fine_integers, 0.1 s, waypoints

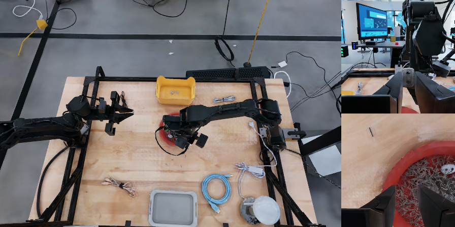R 6 -46 83, 0 9 -100, 43 90 8, 18. L 57 177 234, -1 -99 12, -100 1 1, 8. Camera -311 7 1015, 43 1 -91, 2 -100 0
562,-4576,8327,-6938,-30434,-1362,1846,5745,17698,23384,11146,-11162,12552,822

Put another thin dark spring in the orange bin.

-4720,-5165,4712,-2636,-31410,-86,1803,5834,17669,23570,10921,-11135,12675,0
